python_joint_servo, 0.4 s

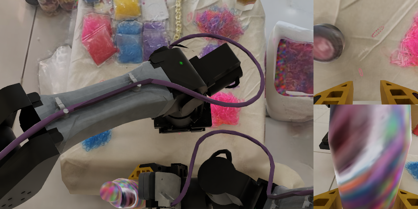R joints 66 100 18 61 -24 -13, 90 57 288, -2 95 -32, 100 5 7, 47. L joints -55 117 88 -56 1 -60, 231 -20 267, 3 -7 -100, 10 -99 7, 26. Camera 1 3 1080, 31 3 -95, 6 -100 -1
right.servo_j([1.152, 1.737, 0.321, 1.059, -0.417, -0.230])
right.gripper.move(0.047)
left.servo_j([-0.954, 2.043, 1.534, -0.982, 0.014, -1.050])
left.gripper.move(0.026)

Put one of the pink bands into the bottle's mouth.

right.gripper.move(0.004)
left.servo_j([-0.965, 2.121, 1.553, -1.007, 0.006, -1.054])
